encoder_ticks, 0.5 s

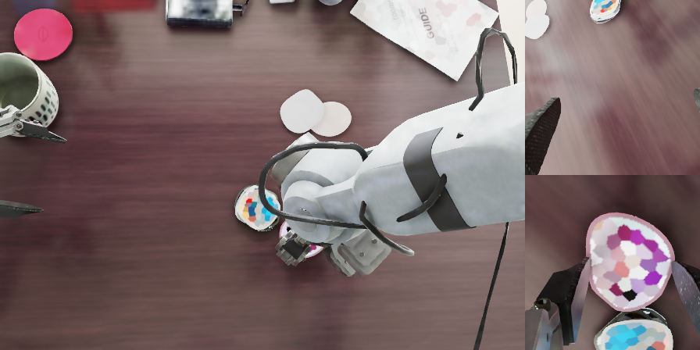R joints -116 -69 56 129 -40 26 -25, 271 -146 26, -1 0 -100, -72 70 0, 55. L joints 5 -5 35 -115 -33 -13 65, 332 174 172, 1 -71 -71, -87 34 -35, 83. Camera 156 -20 872, 24 -8 -97, -2 -100 8
732,1262,2687,3515,1598,2342,1759,55,2104,1994,2446,744,1672,1904,2787,83

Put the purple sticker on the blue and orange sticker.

736,1197,2758,3435,1679,2394,1772,45,2104,1994,2446,744,1672,1904,2787,84
